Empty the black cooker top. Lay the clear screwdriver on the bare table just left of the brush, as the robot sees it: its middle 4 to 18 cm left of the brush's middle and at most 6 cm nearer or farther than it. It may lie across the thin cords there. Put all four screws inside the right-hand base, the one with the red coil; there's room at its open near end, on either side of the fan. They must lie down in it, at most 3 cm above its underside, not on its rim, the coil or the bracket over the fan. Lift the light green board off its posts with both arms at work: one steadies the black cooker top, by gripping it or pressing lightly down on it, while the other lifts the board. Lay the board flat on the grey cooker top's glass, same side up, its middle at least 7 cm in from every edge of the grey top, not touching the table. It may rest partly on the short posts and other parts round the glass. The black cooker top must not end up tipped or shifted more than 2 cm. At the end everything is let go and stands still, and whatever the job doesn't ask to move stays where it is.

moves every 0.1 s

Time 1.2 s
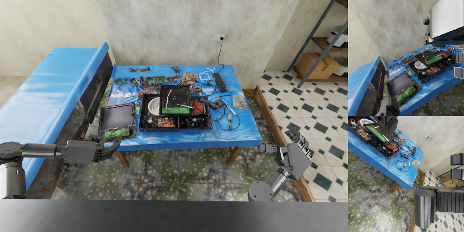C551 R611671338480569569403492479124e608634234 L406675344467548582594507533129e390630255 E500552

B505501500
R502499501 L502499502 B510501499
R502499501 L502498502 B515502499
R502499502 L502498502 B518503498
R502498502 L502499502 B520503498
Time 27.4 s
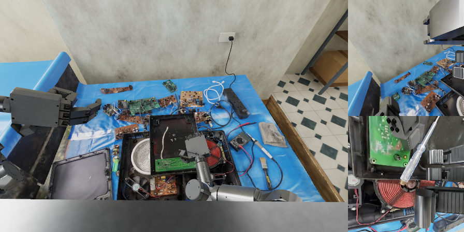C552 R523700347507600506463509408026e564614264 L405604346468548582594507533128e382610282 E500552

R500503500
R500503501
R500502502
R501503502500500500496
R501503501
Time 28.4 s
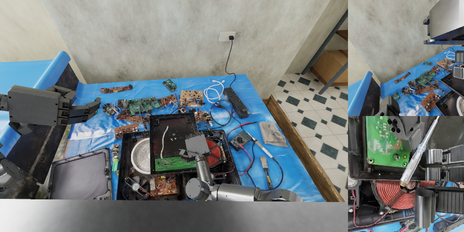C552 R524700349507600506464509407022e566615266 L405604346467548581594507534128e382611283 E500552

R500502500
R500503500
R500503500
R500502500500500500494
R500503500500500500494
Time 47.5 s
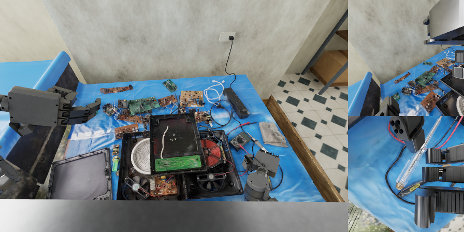C552 R602709330494600492409492460010e590630235 L405604346468548582594507533128e381611282 E500552

R500510501
R500509500
R501508500
R501508500
R500507501
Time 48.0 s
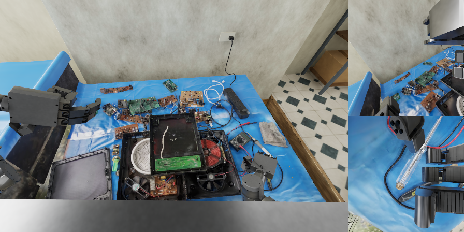C552 R602715330494600492409492460010e591630240 L405604346468548582594507533128e381611282 E500552

R500506501
R501505501
R501504500
R500503500
R500503500
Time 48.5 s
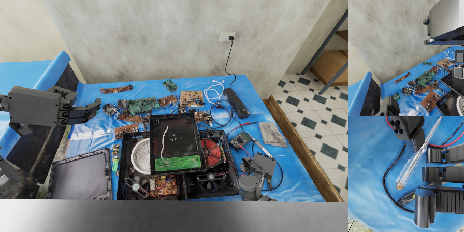C552 R603718330494600492409492460010e591629243 L405604346468548582594507533128e381611282 E500552

R500503500
R500503500
R500503501
R500502501
R500501500
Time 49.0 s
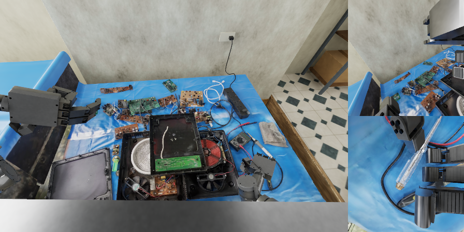C552 R603719330495600492409492460010e591629245 L405604346468548582594507533128e381611282 E500552

R500502500
hold
R500501500
R500502500
R500502500
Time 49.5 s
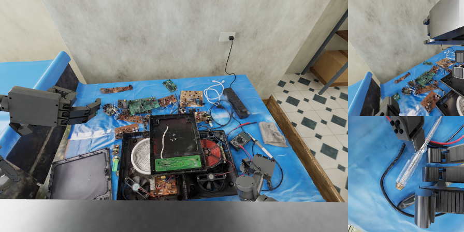C552 R603721330495600492409492460010e590629246 L405604346468548582594507533128e381611282 E500552

R500501501
R500501501
R500502500
R500502500
hold
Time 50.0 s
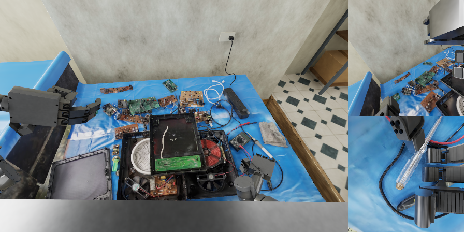C552 R603721330495600493408493460010e590628248 L405604346468548582594507533128e381611282 E500552

hold
hold
hold
hold
R500500500500500500513
R500499500500500500513
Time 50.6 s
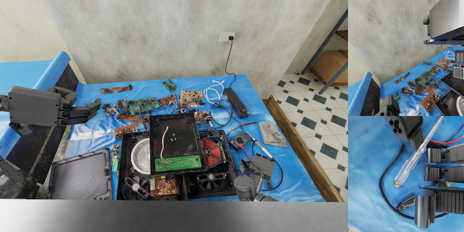C552 R603721330495600493408493460016e590628248 L405604346468548582594507533128e381611282 E500552

R500498500500500500509
R499497500500500501506
R500493500500500500509
R500491499500500500507
R500484499
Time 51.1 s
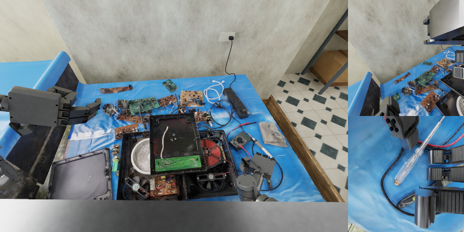C552 R602718330495600492409492460028e590629244 L405604346468548582594507533128e381611282 E500552

R500479499
R500470500
R500464499
R500477500
R499495499
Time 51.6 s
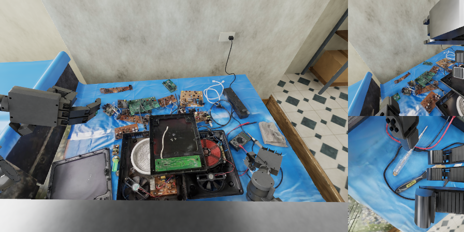C552 R604705330495600493408492461028e591630232 L405604346468548582594507533128e381611282 E500552

hold
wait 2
R497477502500494501495
R494454504500486501495
R489448506502483503495
R485453506501483504495
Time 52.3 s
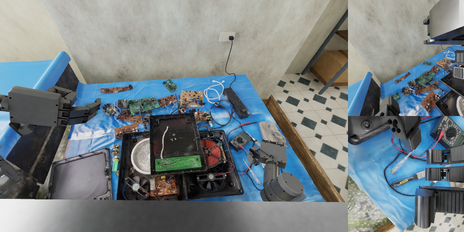C552 R600688332495599492418491444019e596630223 L405604346468548582594507533128e381611282 E500552

R486470507501488503495
R488487507501493502495
R489493506500495500495
R489493505500495501495
R489492506500495501495
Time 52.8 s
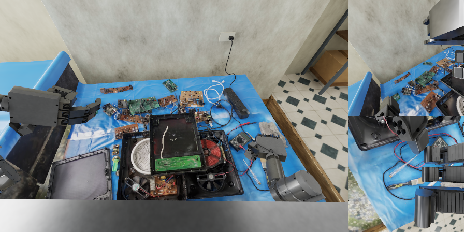C552 R594681335493599491426489433001e602630223 L405604346468548582594507533128e381611282 E500552

R490493506500495501500
R490493506501495501500
R490496507501495500500
R488498507500496500500e507500510
R488498507500496500500
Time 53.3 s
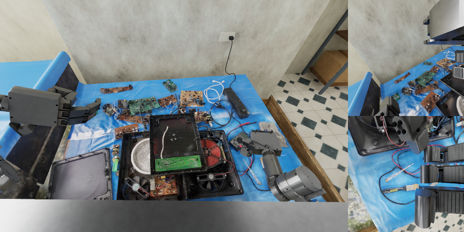C552 R588679339493599492433489427000e606630227 L405604346468548582594507533128e381611282 E500552

R489499507500496500500
R488499507500496501500
R488499508500495501500
R488499508501495500500
R490499506501497500500
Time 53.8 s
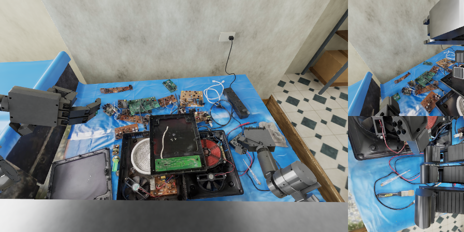C552 R582679342493599491439489422000e607630231 L405604346468548582594507533128e381611282 E500552

R490499506500497501500
R489499507500496501500
R488499507500496500500
R488499507500496500500
R488499508500496501500
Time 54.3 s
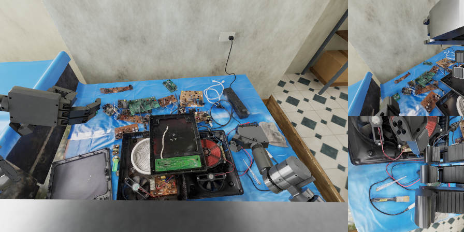C552 R575679346492599491444488418000e607630236 L405604346468548582594507533128e381611282 E500552

R488499508501496501500
R488499507501496500500
R490500506500497500500
R490499506500497500500
R489499507500496500500
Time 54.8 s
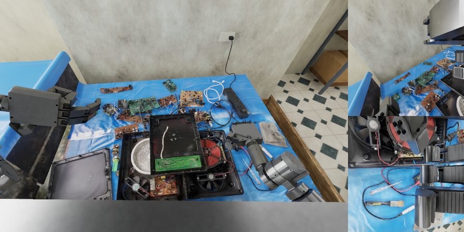C552 R570679349492599491450488414000e608630240 L405604346468548582594507533128e381611282 E500552

R488499507500495501500
R488499508500496501500
R488500508500496500500
R487499507501496500500
R488499507501496501500
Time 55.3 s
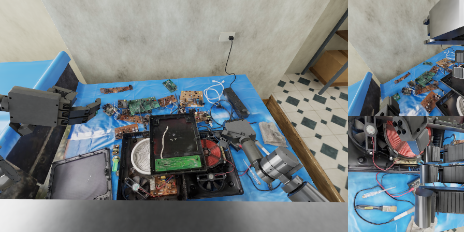C552 R564679353492599491456488411000e608630245 L405604346468548582594507533128e381611282 E500552

R490499506500497501500e504497512
R490499506500497500500e504497513
R490499507500496500500
R489499508500496500500
R488499508501496500500
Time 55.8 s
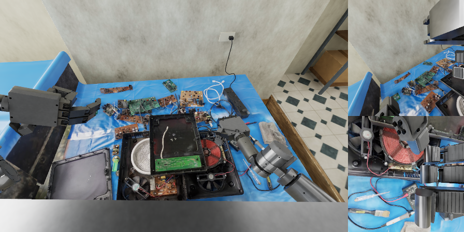C552 R557679356492599490463488408000e609628252 L405604346468548582594507533128e381611282 E500552

R487499508501496501500
R488499507500496501500
R488499507500496500500
R490499506500496500500
R490499506500496500500
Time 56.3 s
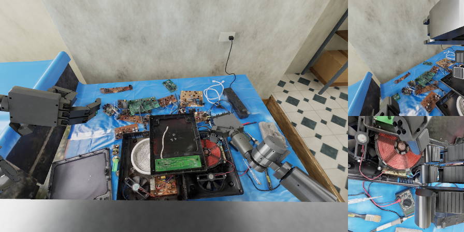C552 R551679360492599490470488405000e608627258 L405604346468548582594507533128e381611282 E500552

R489499507500496501500
R488499508501496501500
R488499508501496500500
R487500507500496500500
R487499507500496501500
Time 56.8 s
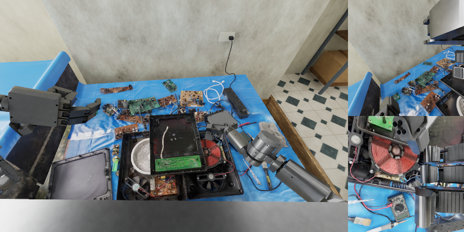C552 R545679364492599490478488403000e606625263 L405604346468548582594507533128e381611282 E500552

R488499508500496501500
R490499507500497500500
R490499506501497500500
R488499507501496501500
R488499507500496500500
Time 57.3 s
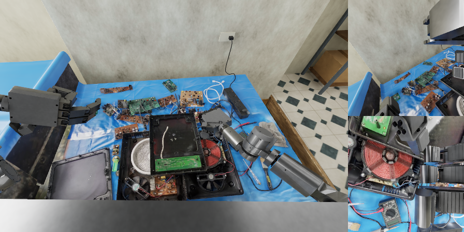C552 R539679367491599490484488402000e604623268 L405604346468548582594507533128e381611282 E500552

R488498508500496500500
R488499507500496501500
R488499507501496501500
R487499508501496500500
R489499507500496500500e495493512
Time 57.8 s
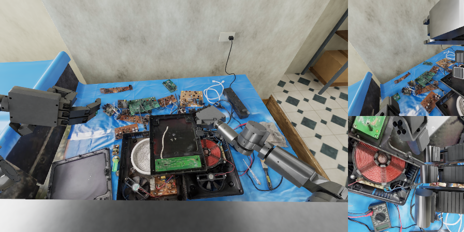C552 R533679370492599490491489401000e600620273 L405604346468548582594507533128e381611282 E500552

R490500506500496500500
R489502506500497500500
R487502506500497501500
R487502506501496501500
R488503505501496500500
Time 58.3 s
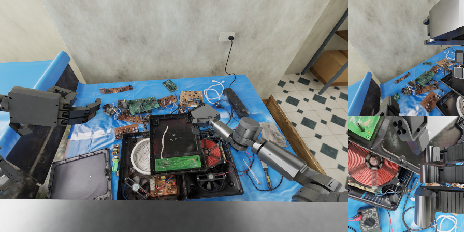C552 R526681374491599489498489401000e593617277 L405604346468548582594507533128e381611282 E500552

R489502504
R490501504500498500500
R491501504500497501500
R493502502
R494504500
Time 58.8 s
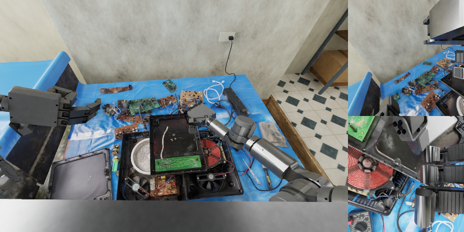C552 R523682375491599489502489401000e585615278 L405604346468548582594507533128e381611282 E500552

R495505500
R494504500
R494502500
R494501500
R496502500
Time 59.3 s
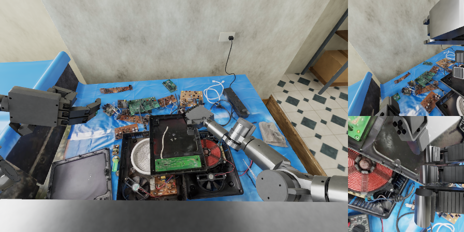C552 R521685375492599489502489401000e575609279 L405604346467548582594507533128e381611282 E500552

R496501501
R497504500
R498504500e498498504
R499503500e499498504
R498502501
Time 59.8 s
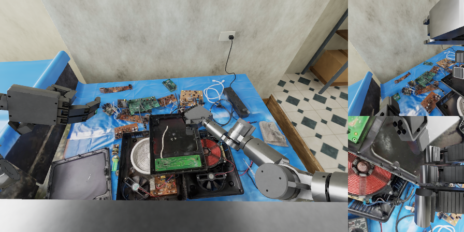C552 R519684375491599489502489401000e574607281 L405603346467548582594507534128e381610283 E500552

R498502501
R499503500
R499502500
R499503500
R498502501
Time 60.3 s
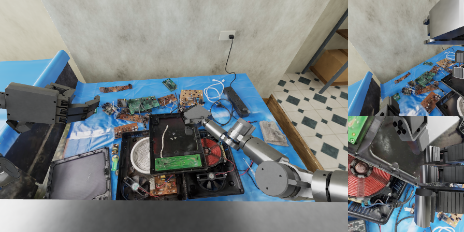C551 R518683377491599489502489401000e573605283 L405600349468548582594507533128e381608287 E500552

R498502501
R499503500
R499503500
R499503500
R499502500
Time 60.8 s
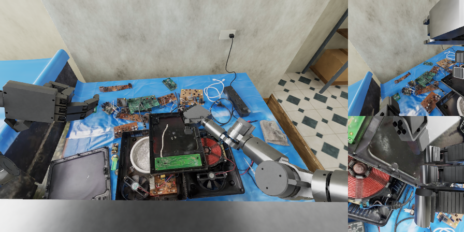C552 R516682377491599489501489401000e571604283 L403598350468548582594507533128e378607289 E500552

hold
hold
hold
hold
L500501500e500501500
L503504502499499499500e501503498
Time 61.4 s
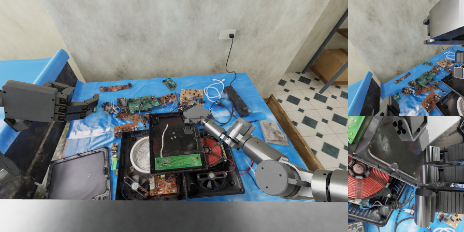C552 R516681378491599489501489401000e571604283 L403598350468548582594507533128e378607289 E500552

L506508504497497497500e503505496
L509511506496495496500e504508493
L513515508495493496500e505510491
L515519509493492495500e507512489
L517523509492491493500e508513487
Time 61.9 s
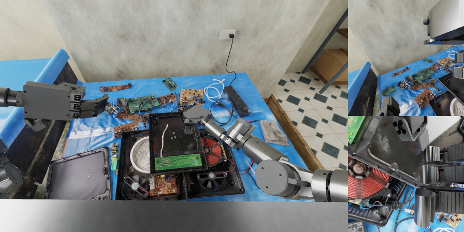C552 R516682378491599489501489401000e571604283 L409605354464558573590503543128e381611284 E500552

L519526509492490493500e508514484
L521529509491489493500e509515482
L523532508491488492500e510515480
L524534507491487492500e511516477
L525536504490487492500e511515476
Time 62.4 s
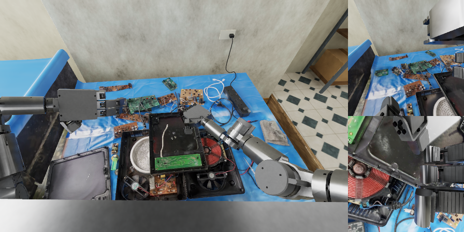C552 R516682378491599489501489401000e571604283 L421621358459575552579500561127e386619273 E500552

L526538502490486491500e512514474
L526539499490485491500e512514472
L527538497490485491500e512512471
L527537494491485492500e512511470
L527536491492485492500e512510469
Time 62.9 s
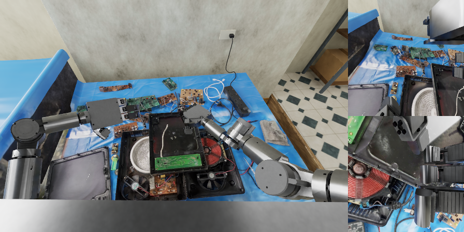C552 R516682378491599489501489401000e571604283 L435641356461588526559502581127e392625259 E500552

L527534488493485491500e512508468
L526531485493486491500e512507468
L525527483493486491500e512505469
L525523483495486491500e511503469
L524520482496486491500e510502469
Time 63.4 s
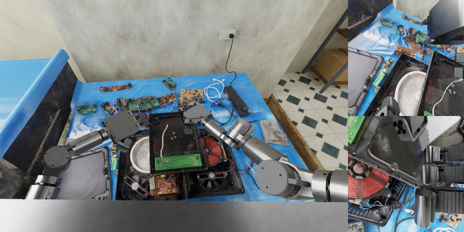C552 R516682378491599489501489401000e571604283 L449655348473596507536504593127e397627242 E500552

L522516480496487491500e510500471
L520512480496488492500e509499473
L518509481497488492500e509498475
L516506483498489492500e508497476
L515504483499490492500e507497478
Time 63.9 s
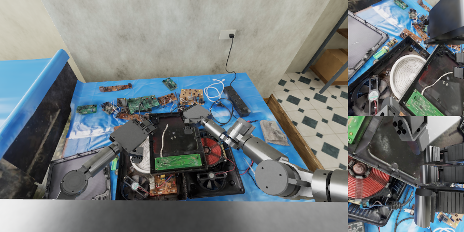C552 R516682378491599489501489401000e571604283 L458660339487599497517505598127e402627230 E500552

L512501484499491494500e506497481
L510500486499492494500e505497484
L507499489500494495500e505497486
L507499491499495495500e504498489
L505499493499496497500e503498493
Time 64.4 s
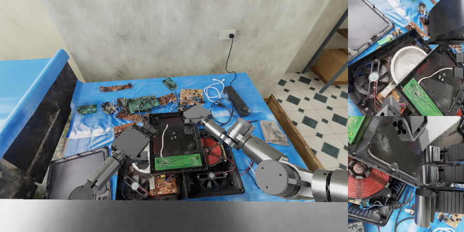C552 R516682378491599489501489401000e571604283 L463659332499600494504506600127e404625222 E500552

L502499496e501499496
Le500500498
hold
hold
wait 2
R500502500 L505503501500500500465
